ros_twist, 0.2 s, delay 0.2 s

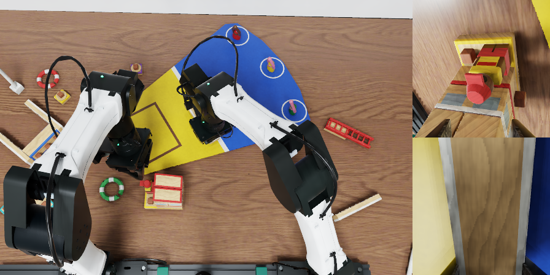R 353 0 23, 0 -1 -100, 50 -87 1, 31. L 228 165 120, -35 -19 -92, 93 -23 -30, 33. Camera 15 40 893, 36 -3 -93, 0 -100 3

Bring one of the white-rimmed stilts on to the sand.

right_twist: {linear: {x: -0.001, y: -0.003, z: -0.001}, angular: {x: 0.00, y: 0.00, z: 0.00}}
right_gripper: {position: 0.000}
left_twist: {linear: {x: 0.000, y: 0.000, z: 0.000}, angular: {x: 0.01, y: -0.01, z: 0.00}}
left_gripper: {position: 0.034}
